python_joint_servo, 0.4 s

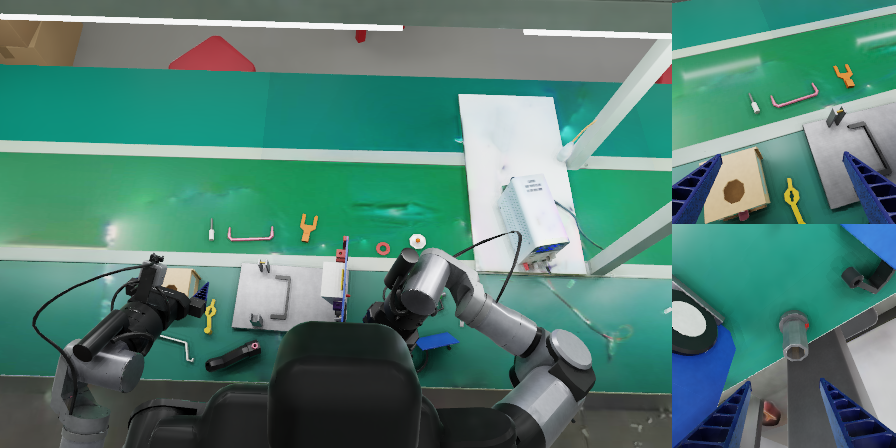R joints -42 -50 42 -117 -78 93 11, 223 -118 125, -22 21 -95, -62 -78 -3, 59. L joints 25 37 27 -142 57 59 96, 339 317 229, 78 -22 -59, -27 -96 0, 103. Camera 30 -11 1227, 41 0 -91, 3 -100 1
right.servo_j([-0.724, -0.876, 0.729, -2.044, -1.369, 1.620, 0.192])
right.gripper.move(0.059)
left.servo_j([0.441, 0.648, 0.468, -2.485, 0.991, 1.031, 1.679])
left.gripper.move(0.103)

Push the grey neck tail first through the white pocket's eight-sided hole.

right.servo_j([-0.797, -0.907, 0.835, -2.096, -1.360, 1.606, 0.233])
right.gripper.move(0.060)
